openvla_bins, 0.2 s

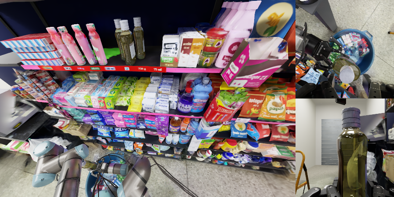R -493 591 840, -99 -1 12, 9 -71 70, 52. L -515 474 714, 8 71 70, -92 33 -23, 56. Camera 1773, -8 -71 -70

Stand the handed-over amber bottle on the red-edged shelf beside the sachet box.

128 128 128 128 128 128 36 128 126 124 128 128 128 163
